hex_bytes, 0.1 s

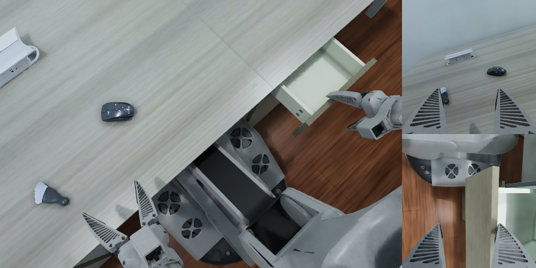R 444 879 322, -28 90 33, -61 -43 67, 120. L -200 680 35, -63 38 68, 78 27 57, 119. Camera 816, 0 96 27, 100 0 0

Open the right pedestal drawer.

8087E57F27F7802808026800800800800800800026
